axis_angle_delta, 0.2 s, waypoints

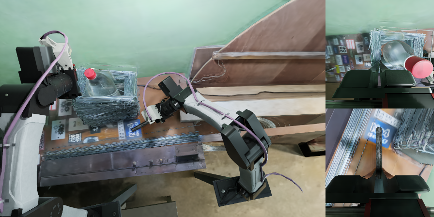R 359 -8 25, -13 70 -70, 93 33 16, 19. L 447 242 261, 60 -3 -80, -11 -99 -4, 2. Camera 149 -2 814, 30 -5 -95, -18 -98 0

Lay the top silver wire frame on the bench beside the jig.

right position: 1.0 0.8 3.2; rotation: 0.65 -0.76 -0.02 4.4; gripper: 0.0
left position: -0.2 -0.2 3.0; rotation: -0.11 -0.99 0.02 4.4; gripper: 0.0
